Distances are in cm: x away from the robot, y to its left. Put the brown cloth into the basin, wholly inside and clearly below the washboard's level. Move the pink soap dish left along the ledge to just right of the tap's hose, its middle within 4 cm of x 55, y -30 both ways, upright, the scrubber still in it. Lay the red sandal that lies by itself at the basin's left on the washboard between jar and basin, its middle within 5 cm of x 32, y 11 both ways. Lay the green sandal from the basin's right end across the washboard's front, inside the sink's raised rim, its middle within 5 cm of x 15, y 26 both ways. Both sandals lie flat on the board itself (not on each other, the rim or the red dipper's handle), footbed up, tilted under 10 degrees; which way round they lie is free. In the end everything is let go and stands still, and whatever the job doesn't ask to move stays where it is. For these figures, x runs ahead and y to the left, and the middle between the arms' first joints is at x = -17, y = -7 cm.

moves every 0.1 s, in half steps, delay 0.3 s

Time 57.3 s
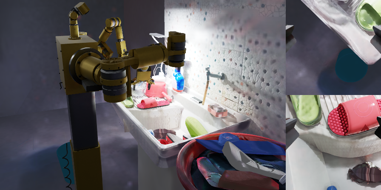C520 R501635660492578561599500513088e542557542 L468626753514599495461501408088e416581779

hold
hold
hold
hold
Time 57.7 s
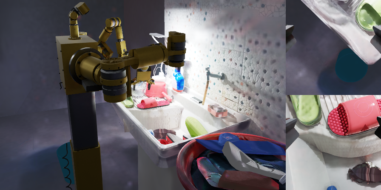C520 R501635660492578561599500513088e542557542 L468626753514599495461501408088e416581779

done
